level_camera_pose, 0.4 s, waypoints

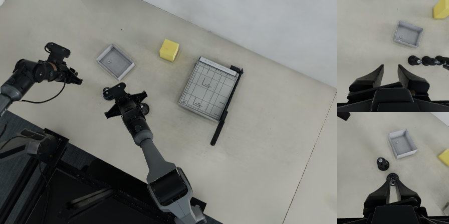R -171 1003 247, -28 83 48, 87 1 50, 11. L -362 955 335, 15 94 30, 90 -1 -44, 34. Camera 1101, 0 98 19, 100 0 0
R457751312472583548587501550011 L410739334515594530590499456034

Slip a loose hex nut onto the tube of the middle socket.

R457752313473584548587500550000 L410739334515595529589500455034
